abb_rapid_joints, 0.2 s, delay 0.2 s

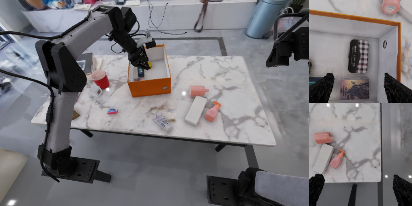R joints -14 78 99 -84 -5 -12, 279 -360 307, 46 -2 -89, -2 -100 1, 94. L joints -19 138 139 -76 29 49, 462 67 148, 5 -53 -85, -96 -27 11, 70. Camera -41 -76 552, 56 15 -81, 14 -99 -8
T_ROB_R: MoveAbsJ [-14.1,78.0,98.8,-83.8,-5.3,-11.8], vmax, fine, tool0;
T_ROB_R: g_MoveTo 94.0;
T_ROB_L: MoveAbsJ [-19.1,138.2,139.1,-76.1,29.2,49.5], vmax, fine, tool0;
T_ROB_L: g_MoveTo 69.7;

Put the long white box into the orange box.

T_ROB_L: MoveAbsJ [-27.7,122.6,125.1,-67.9,21.6,28.6], vmax, fine, tool0;
T_ROB_L: g_MoveTo 70.8;
